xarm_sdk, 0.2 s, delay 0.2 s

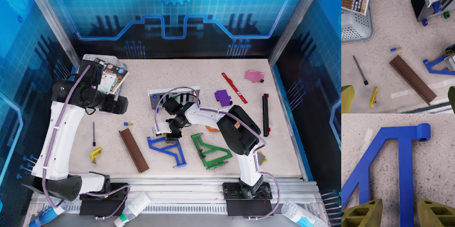R 244 40 36, -14 44 -88, 96 26 -3, 34. L 263 240 316, 42 -11 -90, -24 -97 1, 93. Camera -151 12 970, 49 1 -87, 0 -100 -1
right.set_servo_cartesian([244.2, 40.5, 36.3, -178.3, -27.8, 104.4])
right.set_gripper_position(307)
left.set_servo_cartesian([262.6, 240.5, 315.6, 179.5, -25.6, -13.5])
left.set_gripper_position(850)

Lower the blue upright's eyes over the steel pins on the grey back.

right.set_servo_cartesian([247.8, 53.7, 47.1, -180.6, -29.8, 106.0])
right.set_gripper_position(314)
left.set_servo_cartesian([262.6, 240.6, 315.6, 179.6, -25.6, -13.5])
